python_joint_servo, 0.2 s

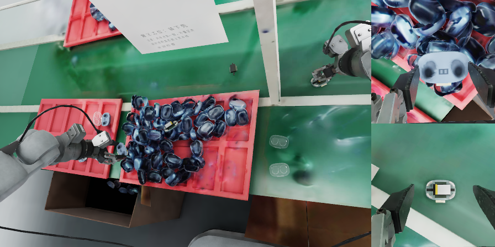R joints 55 59 -133 62 117 -23 -29, 700 -313 96, 40 23 -89, 50 -87 0, 70. L joints 82 52 -20 -111 -90 22 31, 402 352 133, 14 -12 -98, -76 -65 -3, 55. Camera 304 -200 861, 25 38 -89, 11 -93 -36
right.servo_j([0.964, 1.035, -2.329, 1.080, 2.044, -0.398, -0.511])
right.gripper.move(0.070)
left.servo_j([1.427, 0.903, -0.351, -1.938, -1.570, 0.378, 0.543])
left.gripper.move(0.055)

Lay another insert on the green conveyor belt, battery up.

right.servo_j([0.969, 1.032, -2.330, 1.083, 2.045, -0.405, -0.521])
right.gripper.move(0.076)
left.servo_j([1.418, 0.897, -0.346, -1.940, -1.565, 0.362, 0.557])
left.gripper.move(0.042)
